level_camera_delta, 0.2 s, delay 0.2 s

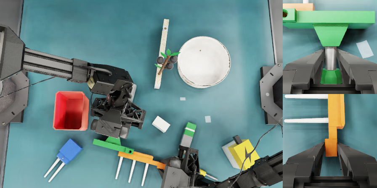R 61 766 -62, -63 74 22, 26 -6 96, 18. L -76 770 49, -15 84 -52, -97 -1 26, 15. Camera 791, 0 98 20, 100 0 0

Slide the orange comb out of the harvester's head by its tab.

R558495482500499501487 L498501500501501500531
